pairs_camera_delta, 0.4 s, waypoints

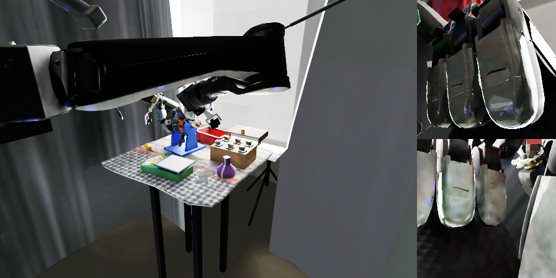R -54 -74 863, -65 43 63, -19 71 -68, 14, tips 52 92 64, 58 55 70, 21 78 1, 33 77 -15, 45 76 -30. L -157 -42 1052, 48 76 -43, 71 -4 70, 15, tips 30 -100 66, 31 -62 74, 12 -85 1, 27 -83 -11, 43 -81 -24. Camera 416, 0 -93 -37

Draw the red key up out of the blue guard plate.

R: position x=-3 y=+55 z=+15 rotation rx=-13.4 ry=-12.7 rz=-28.8 grip=-14 | L: position x=+0 y=-2 z=+1 rotation rx=+0.2 ry=-0.5 rz=-0.2 grip=-15 thumb thumb_x=+0 thumb_y=+0 thumb_z=+0
